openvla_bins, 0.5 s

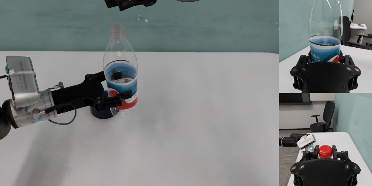R -35 -157 412, -94 15 30, 10 -73 68, 31. L -44 -16 555, 92 -26 29, 39 66 -64, 55. Camera 583, -3 -68 -73

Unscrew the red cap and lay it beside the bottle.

128 120 120 128 128 128 0 128 128 128 128 128 128 55
